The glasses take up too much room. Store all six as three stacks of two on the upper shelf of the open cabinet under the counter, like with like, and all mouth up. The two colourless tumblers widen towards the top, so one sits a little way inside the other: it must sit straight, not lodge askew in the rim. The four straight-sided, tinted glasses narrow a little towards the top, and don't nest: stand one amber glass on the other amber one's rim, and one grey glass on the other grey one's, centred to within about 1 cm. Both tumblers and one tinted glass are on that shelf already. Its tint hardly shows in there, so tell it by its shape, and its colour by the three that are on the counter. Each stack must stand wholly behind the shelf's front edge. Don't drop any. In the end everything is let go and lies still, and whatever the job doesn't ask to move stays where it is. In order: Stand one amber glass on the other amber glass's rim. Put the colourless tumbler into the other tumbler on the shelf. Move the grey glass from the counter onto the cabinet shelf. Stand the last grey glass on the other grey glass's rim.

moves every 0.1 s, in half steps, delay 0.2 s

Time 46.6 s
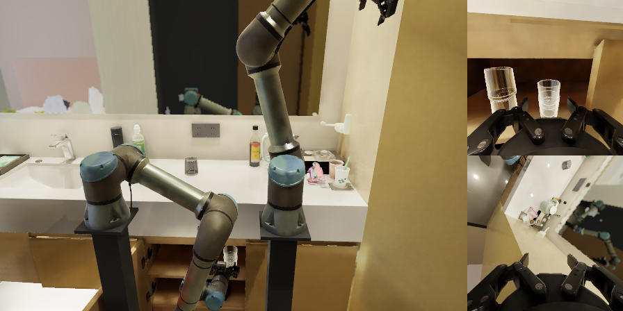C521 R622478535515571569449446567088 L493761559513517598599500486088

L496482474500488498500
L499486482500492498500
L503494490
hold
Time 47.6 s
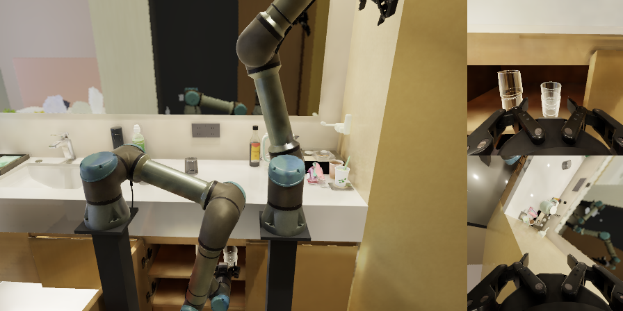C521 R622478535515571569449446567088 L492757554506517598600500494088

L532390466494488500500
L525364462494486500500
L511340459494484500500
L495320460496482502500
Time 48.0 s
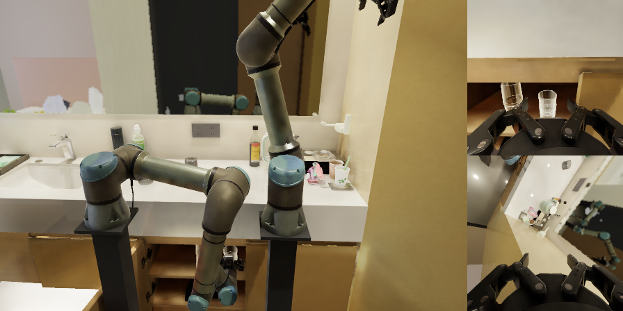C521 R622478535515571569449446567088 L497739548499521598600501501088

L474308462498480500500
L454300467500478500500
L432298473500478498500
L415304478502480498500
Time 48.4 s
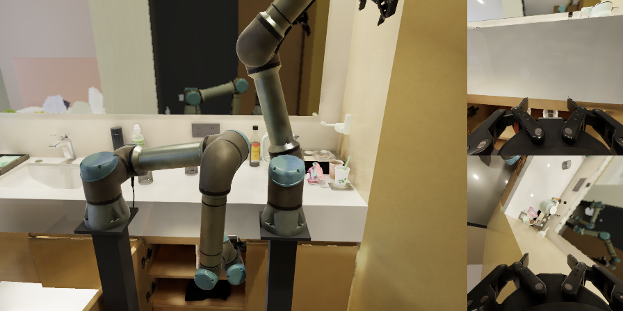C521 R622478535515571569449446567088 L493706542487522597599502513088

L403316485504480498500
L400334491506482500500
L404358498506484500500
L414384500504486500500
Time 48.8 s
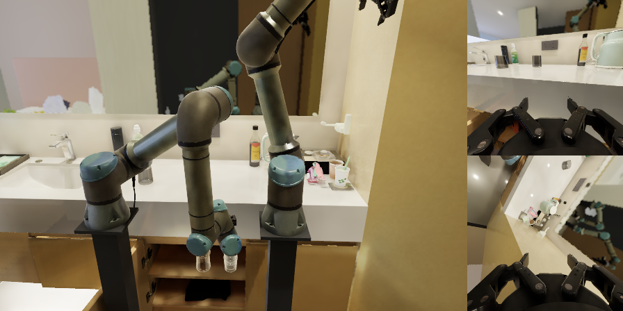C521 R622478535515571569449446567088 L477672539475520595597501525088

L432414501504488498500
L458448501502492498500
L480478499
L494494500
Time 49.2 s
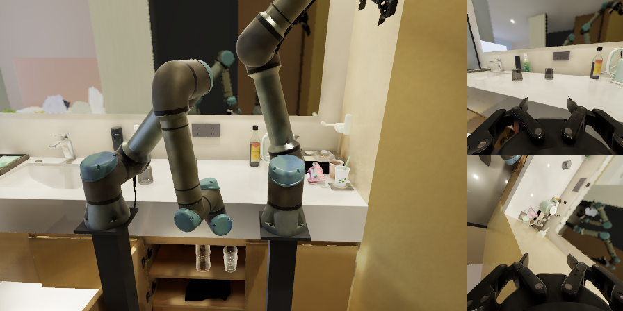C521 R622478535515571569449446567088 L465656539469518593595500532088

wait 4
L504502506
L511506521500496500500
L523512546498490500500
L531518576496482502500
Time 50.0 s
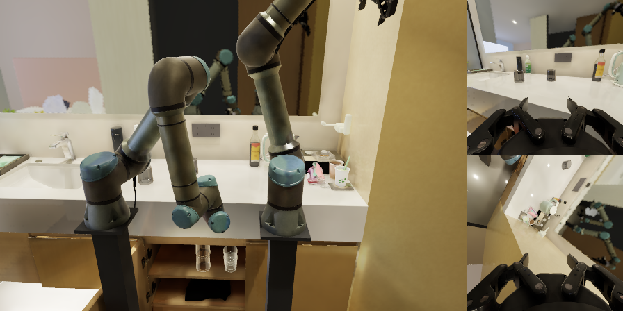C521 R622478535515571569449446567088 L464655540468518593594500533088

L533520608496478502500
L529520638496474500500
L517516666498472500500
L499512690500470500500
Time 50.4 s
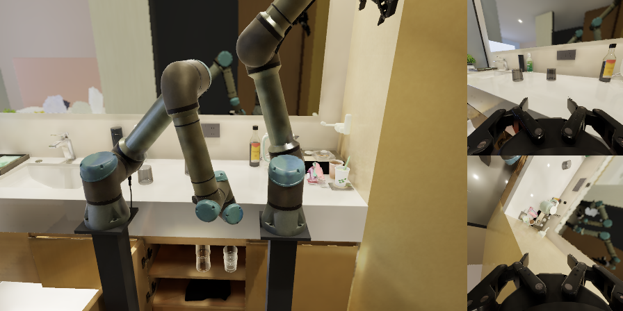C521 R622478535515571569449446567088 L469658557456520588590501544088

L478508707500470500500
L454504711502470500500
L434498706502472502500
L419494687504474502500
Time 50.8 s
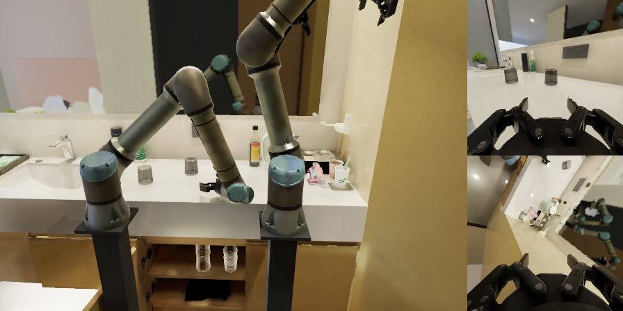C521 R622478535515571569449446567088 L467659593441520578580500561088

L417492659502478502500
L426494621502482502500
L451498577502490502500
L476500534
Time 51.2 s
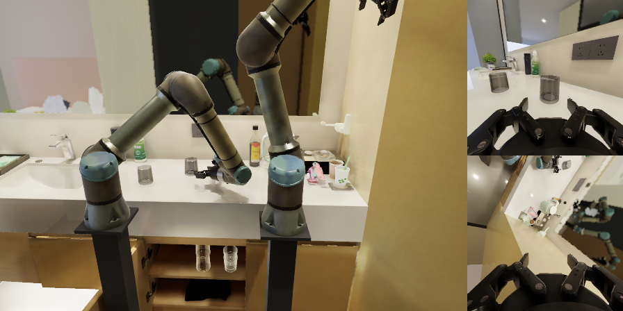C521 R622478535515571569449446567088 L453658623430518569570500572088

L493502508
hold
hold
hold
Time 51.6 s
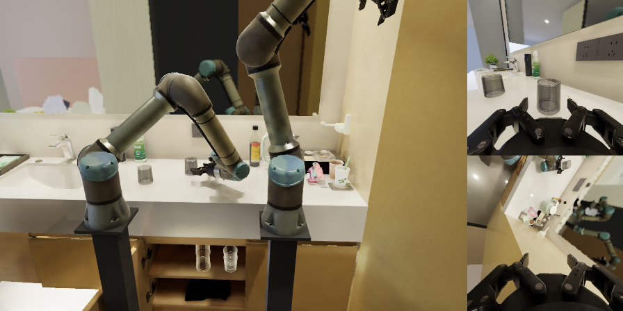C521 R622478535515571569449446567088 L450657627428517568569499573088

L493504508
L489508515
L484510523
L484510523
L484508523
L482508523
